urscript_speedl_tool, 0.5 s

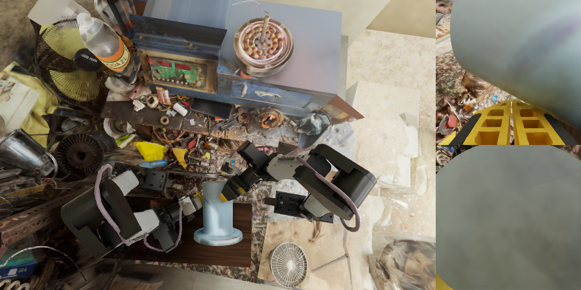R 32 779 -8, -70 37 -61, 36 92 14, 94. L -70 819 -16, 78 45 44, 49 1 -87, 0. Camera 897, -1 97 23, 100 1 0

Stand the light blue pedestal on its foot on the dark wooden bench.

speedl(in_tool([0.016, -0.023, -0.043, -0.13, 0.04, -0.17]), a=5) # right
rq_move(0) # right
speedl(in_tool([0.041, -0.040, 0.029, -0.03, -0.01, -0.21]), a=5) # left
rq_move(255) # left
